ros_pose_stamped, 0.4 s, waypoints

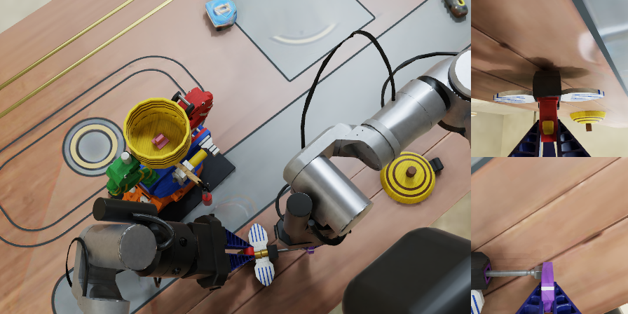R 252 -78 49, 0 -1 -100, -51 -86 1, 9. L 310 18 57, -35 -60 -72, 86 -50 0, 15. Camera 142 183 1201, 26 -21 -94, -63 -78 0
right_pose: {position: {x: 0.2521, y: -0.0778, z: 0.0491}, orientation: {x: 0.964, y: -0.266, z: 0.000, w: 0.003}}
right_gripper: {position: 0.0091}
left_pose: {position: {x: 0.3097, y: 0.0179, z: 0.0566}, orientation: {x: 0.803, y: 0.461, z: -0.327, w: 0.187}}
left_gripper: {position: 0.0149}

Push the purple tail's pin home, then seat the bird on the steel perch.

right_pose: {position: {x: 0.2588, y: -0.0680, z: 0.0487}, orientation: {x: 0.964, y: -0.267, z: 0.000, w: 0.004}}
right_gripper: {position: 0.0000}
left_pose: {position: {x: 0.3097, y: 0.0179, z: 0.0567}, orientation: {x: 0.803, y: 0.462, z: -0.327, w: 0.186}}
left_gripper: {position: 0.0000}
